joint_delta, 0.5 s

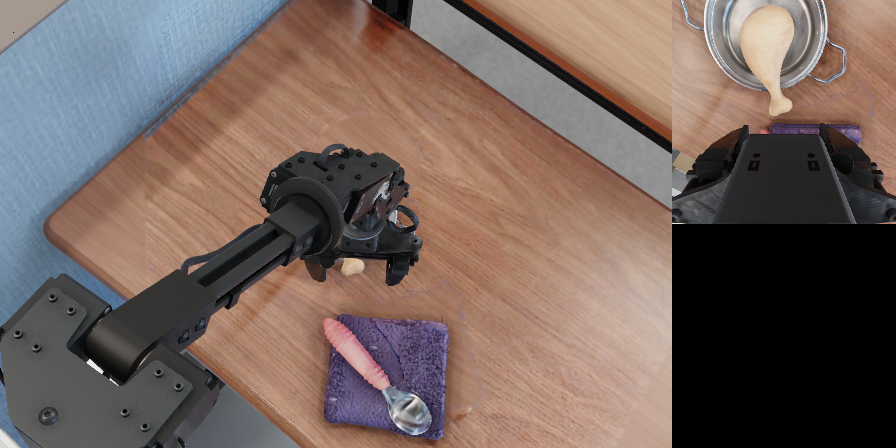R joints 8 5 28 2 56 -32, 284 40 83, -2 -1 -100, 63 -78 -1, 50. Camera 45 -156 855, 30 28 -91, 68 -74 0

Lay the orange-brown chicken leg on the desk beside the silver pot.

R524524482502492450500
